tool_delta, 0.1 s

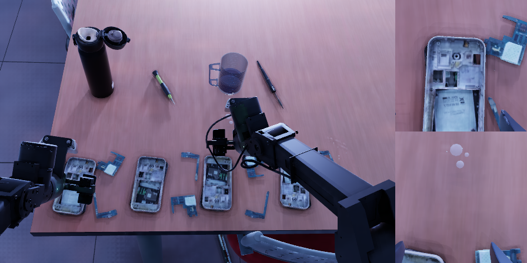R 147 806 457, -7 86 51, 100 3 7, 68. L -245 805 342, 6 87 50, 99 1 -13, 88. Camera 868, 5 86 51, 100 -6 0

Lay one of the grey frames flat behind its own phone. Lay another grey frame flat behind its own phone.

R478489486496495505509 L498502499499498500500
